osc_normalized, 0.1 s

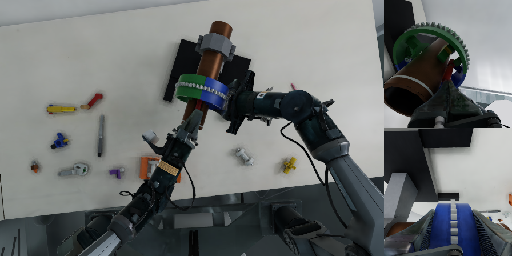R 380 -101 145, 21 56 -80, -94 35 -1, 56. L 338 -27 208, 85 -50 -17, 19 -1 98, 0. Camera 296 -17 696, 2 1 -100, -5 -100 -1

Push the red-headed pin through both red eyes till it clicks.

[0.000, 0.000, 0.000, 0.000, 0.000, 0.000, 0.71, -0.016, 0.005, 0.001, 0.000, 0.000, 0.000, 1.00]
